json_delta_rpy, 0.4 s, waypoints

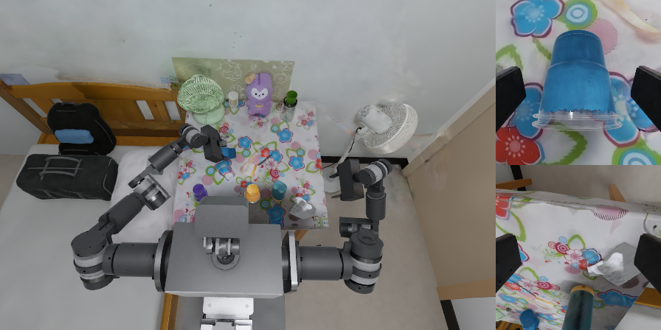R 368 -439 120, 17 25 -95, -98 -4 -19, 85. L 572 62 71, 22 -46 -86, -97 -21 -13, 81. Camera -123 -43 1212, 48 -1 -88, 2 -100 2

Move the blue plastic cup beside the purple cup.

{"right": {"grip": 1.00}, "left": {"position": {"x": 10.7, "y": -16.4, "z": -40.8}, "rotation": {"roll": -0.2, "pitch": 0.0, "yaw": 0.1}, "grip": 0.92}}
